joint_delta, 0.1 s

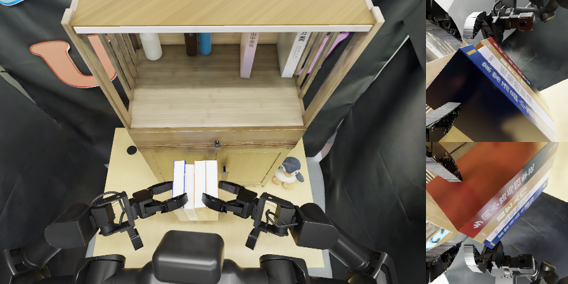R joints 11 -67 -29 -155 33 -32 27, 277 -38 600, 41 87 -26, -53 46 71, 105. L joints 6 64 24 -155 -33 -33 -31, 276 38 599, 41 -87 -26, 53 46 -71, 105. Camera 61 -46 1408, 43 -1 -90, 0 -100 1

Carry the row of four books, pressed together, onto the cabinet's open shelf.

R414418458514355540502500 L396593524513642552509500
